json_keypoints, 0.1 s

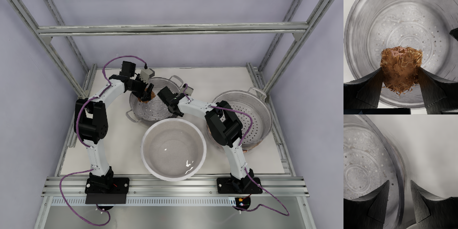R 401 -30 54, 62 -20 -76, -47 -87 -15, 40. L 462 148 112, 41 -50 -76, -71 -70 7, 65. Camera -165 -16 953, 51 2 -86, 1 -100 -2
{"right": {"points": [326.6, -5.2, 145.4, 415.0, -3.5, 58.9, 386.7, -55.8, 49.9]}, "left": {"points": [411.8, 207.3, 203.3, 431.6, 118.1, 114.7, 491.7, 177.4, 108.9]}}

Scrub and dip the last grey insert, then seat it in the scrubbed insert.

{"right": {"points": [326.5, -4.3, 146.3, 415.2, -2.3, 60.0, 386.9, -54.6, 50.8]}, "left": {"points": [423.2, 206.5, 178.9, 457.8, 129.6, 90.7, 489.8, 160.0, 87.9]}}
